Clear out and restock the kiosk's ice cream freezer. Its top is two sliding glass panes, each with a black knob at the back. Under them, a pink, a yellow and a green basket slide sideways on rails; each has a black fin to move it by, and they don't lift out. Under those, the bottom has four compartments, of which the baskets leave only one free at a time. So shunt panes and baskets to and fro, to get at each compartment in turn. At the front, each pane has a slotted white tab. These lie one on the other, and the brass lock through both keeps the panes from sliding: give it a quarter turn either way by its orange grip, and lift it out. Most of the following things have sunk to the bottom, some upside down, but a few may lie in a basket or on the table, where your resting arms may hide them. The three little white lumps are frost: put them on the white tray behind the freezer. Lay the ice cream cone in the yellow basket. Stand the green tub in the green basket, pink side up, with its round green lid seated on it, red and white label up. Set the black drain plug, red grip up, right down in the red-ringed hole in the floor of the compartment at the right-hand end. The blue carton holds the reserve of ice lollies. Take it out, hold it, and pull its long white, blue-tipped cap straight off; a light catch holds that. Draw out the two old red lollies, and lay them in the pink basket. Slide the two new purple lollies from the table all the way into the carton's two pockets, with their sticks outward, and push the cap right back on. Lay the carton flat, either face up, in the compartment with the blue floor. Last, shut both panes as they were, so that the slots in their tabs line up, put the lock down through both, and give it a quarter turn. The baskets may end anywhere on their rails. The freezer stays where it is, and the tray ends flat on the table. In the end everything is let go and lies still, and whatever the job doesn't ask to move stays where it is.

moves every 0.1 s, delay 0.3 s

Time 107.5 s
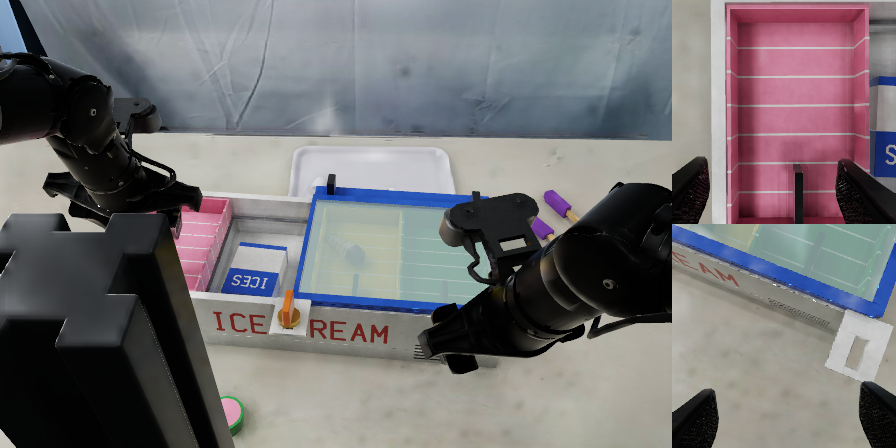C541 R534610335488591539595500530074 L444614381504593537599501489075

L515479517522513500500
L517478513521514500500
L520478510520515499500
L523479505519516499500
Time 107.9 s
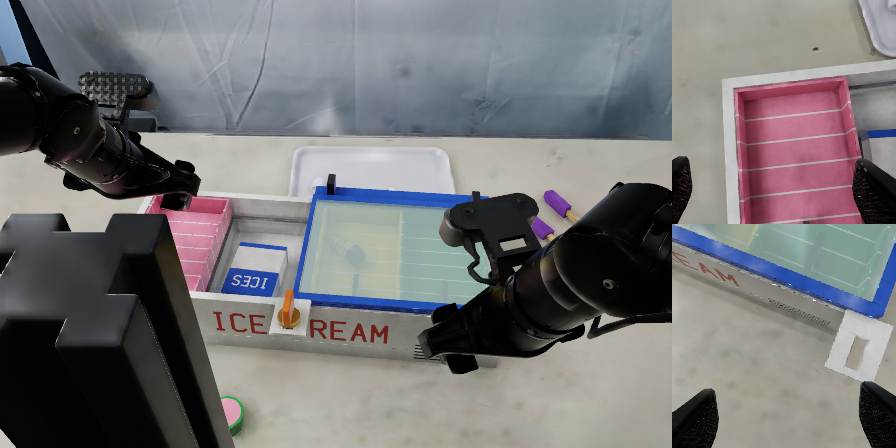C541 R534610335488591539595500530074 L445608389509581559597505478088

L524480501519517499500
L527483495518518499500
L529484491518520499500
L531487485516521499500
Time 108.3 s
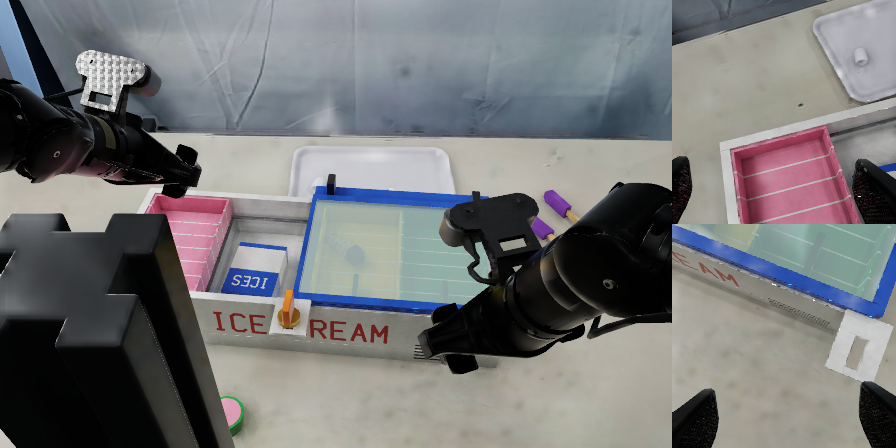C541 R534610335488591539595500530074 L449600392519565574593511466088

L533490480515522499500
R490493509500496499526 L532494476511521498500
R480485517500492498526 L531498473509520497500
R475480521501490498513 L527501475506517497500
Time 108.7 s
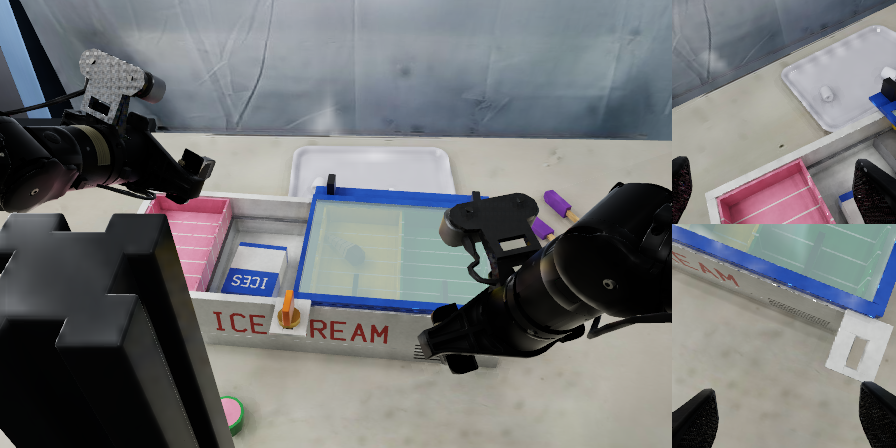C541 R534610335488591539595500530074 L456595390535549580585519451088

R472480522500488498500 L527504472505517496500
R470481521499487498500 L527506469504518497500
R471483519499487499500 L526507469503518497500
R470485520499487499500 L525510465502518497500
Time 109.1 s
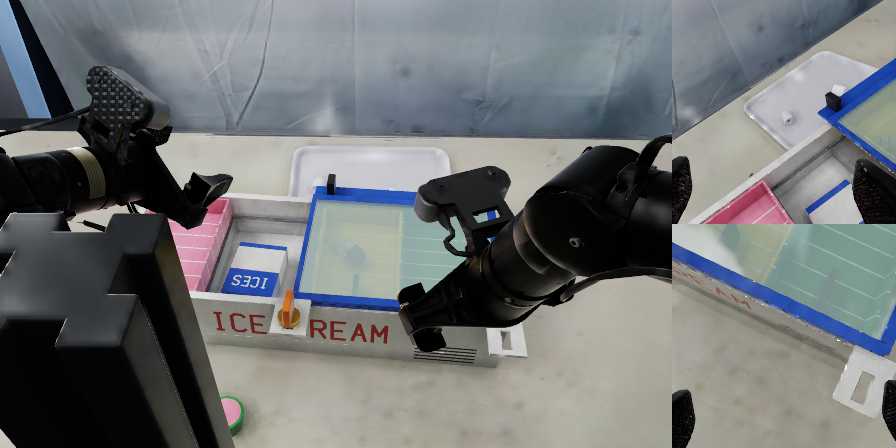C541 R529606341487591539593498537099 L463593383551539576574524437088

R469487522499486498500 L525512461501519496500
R471488522499487498500 L523512462500517496500
R471490522499487498500 L522513460499517496500
R470492521498486498500 L520514458498518496500
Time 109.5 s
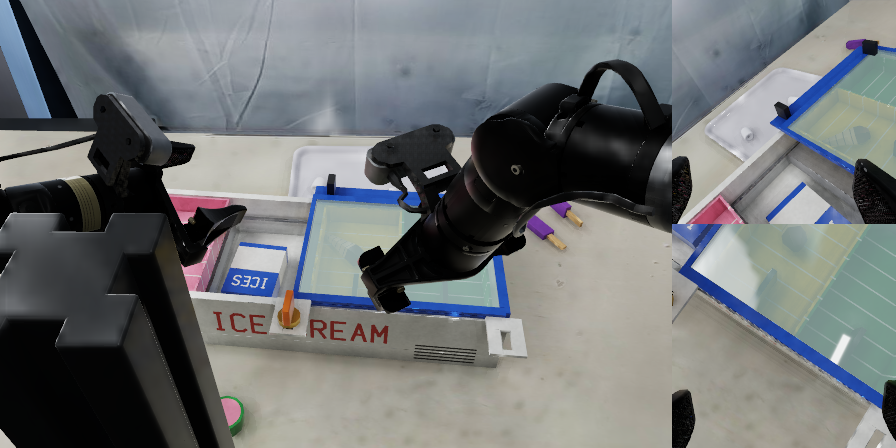C541 R520601349484592536587496550099 L469595373566535567562526426088

R469494522498486498500 L520515456497518496500
R469497521498485499500 L518515454495518496500
R469499521499485499500 L516515454494517496500
R470501520499485499500 L515515454493516495500
